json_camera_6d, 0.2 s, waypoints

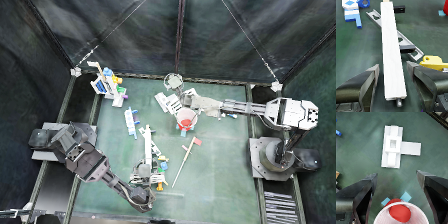R 29 -51 951, -36 -7 93, 79 -56 26, 60. L -94 233 947, -1 -62 78, 100 -7 -4, 42. Camera 984, 1 -42 -91
{"right": {"position": [0.029, -0.051, 0.951], "rotation": [-0.503, -0.824, -0.262, 0.785, -0.562, 0.261], "gripper": 0.060}, "left": {"position": [-0.094, 0.233, 0.947], "rotation": [-0.084, -0.780, -0.620, 0.996, -0.072, -0.045], "gripper": 0.042}}

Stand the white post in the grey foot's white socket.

{"right": {"position": [0.029, -0.051, 0.951], "rotation": [-0.502, -0.824, -0.261, 0.785, -0.561, 0.261], "gripper": 0.060}, "left": {"position": [-0.094, 0.234, 0.950], "rotation": [-0.085, -0.780, -0.621, 0.996, -0.074, -0.044], "gripper": 0.036}}
